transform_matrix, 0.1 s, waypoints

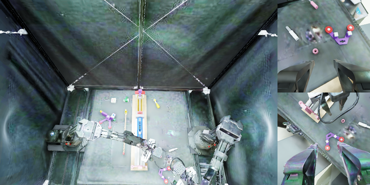R -230 -191 274, 27 43 -86, 68 -72 -15, 34. L -117 -115 75, -31 -55 -78, -90 42 6, 39. Camera -208 17 1216, 45 -1 -89, 2 -100 2
right matrix: 0.679 0.682 0.272 -0.230 0.546 -0.717 0.433 -0.191 0.491 -0.145 -0.859 0.274; gripper: 0.034
left matrix: -0.296 -0.905 -0.307 -0.117 -0.721 0.422 -0.549 -0.115 0.626 0.058 -0.777 0.075; gripper: 0.039

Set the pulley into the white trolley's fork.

right matrix: 0.609 0.755 0.242 -0.224 0.647 -0.650 0.400 -0.226 0.459 -0.087 -0.884 0.264; gripper: 0.033
left matrix: -0.239 -0.945 -0.223 -0.113 -0.773 0.324 -0.545 -0.129 0.587 0.042 -0.808 0.061; gripper: 0.038
